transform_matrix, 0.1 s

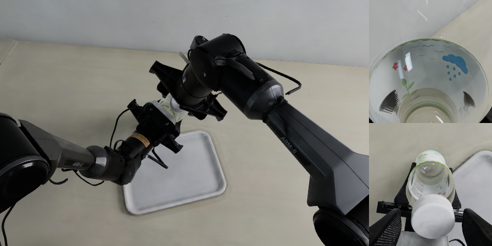R 356 21 229, 34 30 -89, -32 -86 -40, 61. L 408 57 114, 90 -34 -28, -44 -77 -47, 60. Camera -8 -33 702, 55 7 -83, 12 -99 0
right matrix: 0.885 -0.318 0.339 0.356 -0.421 -0.858 0.295 0.021 0.197 -0.404 -0.893 0.229; gripper: 0.061
left matrix: 0.055 -0.437 0.898 0.408 -0.542 -0.768 -0.340 0.057 0.838 -0.468 -0.279 0.114; gripper: 0.060

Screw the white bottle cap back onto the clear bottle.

right matrix: 0.873 -0.293 0.391 0.349 -0.423 -0.853 0.305 -0.011 0.244 -0.431 -0.869 0.263; gripper: 0.073
left matrix: 0.089 -0.438 0.895 0.411 -0.523 -0.785 -0.332 0.059 0.847 -0.438 -0.299 0.125; gripper: 0.021
